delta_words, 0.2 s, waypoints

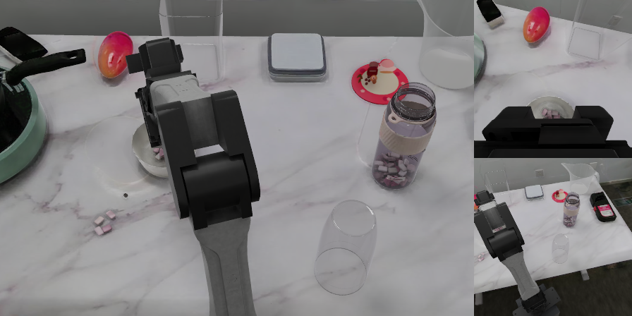R -120 908 746, -16 83 53, 95 -1 30, 25. Camera 941, 0 79 62, 100 0 0

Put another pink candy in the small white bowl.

R left 6 up 40 away 4 tipaway 1 tipleft 1 close 1
